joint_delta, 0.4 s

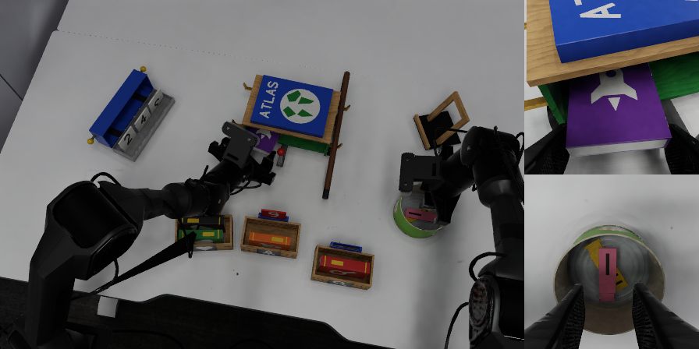R joints 0 112 -84 5 66 -92, 385 -284 108, 1 9 -100, 100 0 1, 30. L joints -34 123 -61 -29 -25 19, 454 55 44, 77 -28 -57, -34 -94 0, 65. Camera 30 -37 944, 38 7 -92, 19 -98 0

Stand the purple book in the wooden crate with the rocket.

R516472509520500485499 L496475523480512516459
